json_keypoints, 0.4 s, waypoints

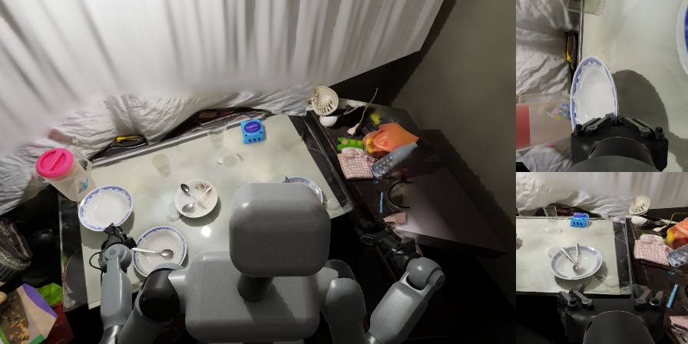R 298 -455 227, 76 29 -58, 37 -93 2, 89. L 366 600 84, 71 41 -57, -50 -28 -82, 6. Camera -142 9 1372, 51 -3 -86, -2 -100 3
{"right": {"points": [206.2, -489.9, 296.5, 277.4, -404.2, 225.9, 318.1, -505.7, 228.5]}, "left": {"points": [280.8, 551.6, 152.4, 359.7, 596.6, 72.9, 372.9, 603.9, 94.5]}}

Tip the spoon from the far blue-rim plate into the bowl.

{"left": {"points": [281.4, 550.4, 152.6, 362.7, 595.0, 75.8, 372.7, 600.6, 92.2]}}
